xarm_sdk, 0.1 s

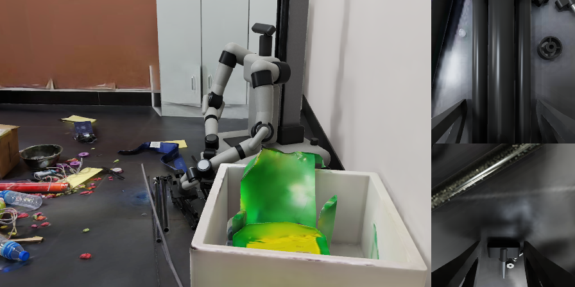R 320 156 20, 2 0 -100, 48 88 0, 41. L 447 155 13, 1 -52 -85, -100 -2 0, 70. Camera 854 1770 892, -31 -89 -34, -94 33 0
right.set_servo_cartesian([319.7, 155.9, 19.8, 179.8, 0.9, 151.3])
right.set_gripper_position(385)
left.set_servo_cartesian([447.0, 154.9, 13.1, -180.0, -31.5, -89.0])
left.set_gripper_position(660)

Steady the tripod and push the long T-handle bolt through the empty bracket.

right.set_servo_cartesian([319.6, 156.1, 12.8, 180.0, 1.0, 151.6])
right.set_gripper_position(383)
left.set_servo_cartesian([449.2, 155.2, 14.2, -179.9, -31.5, -89.0])
left.set_gripper_position(270)
